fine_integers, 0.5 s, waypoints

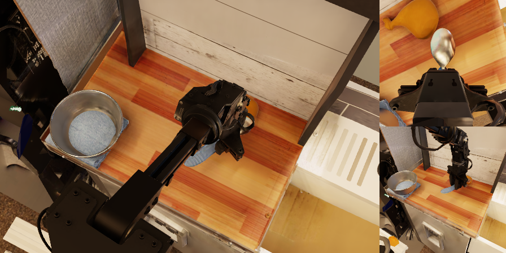R 321 -26 60, -1 1 -100, -45 -89 0, 19. Camera 74 -102 767, 33 17 -93, 45 -89 0
32088,-2646,6027,-30533,7225,196,1864

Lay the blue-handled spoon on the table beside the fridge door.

29192,-8123,3810,-30137,8623,65,0
